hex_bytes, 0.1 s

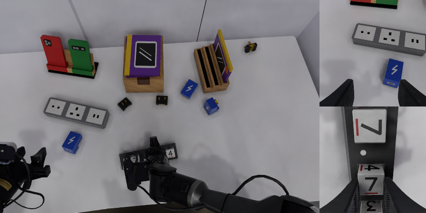R -12 757 141, -7 90 43, -16 -43 89, 26. L -323 633 129, 2 71 70, 100 0 -3, 47. Camera 799, 0 93 37, 100 0 0

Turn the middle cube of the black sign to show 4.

80A8167797E781E7FFDB380A8538057CE861877857
